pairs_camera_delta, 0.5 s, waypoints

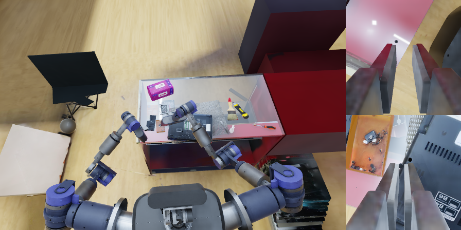R -18 58 1434, -19 23 96, 94 -23 24, 4. L -194 150 1413, 21 47 86, 52 69 -50, 13. Camera 1342, -2 -53 -85

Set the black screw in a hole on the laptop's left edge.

R: position x=-4 y=+7 z=+11 rotation rx=-4.2 ry=+10.5 rz=+5.5 grip=-3 | L: position x=+2 y=+8 z=+18 rotation rx=-3.1 ry=-8.2 rz=+3.0 grip=-1
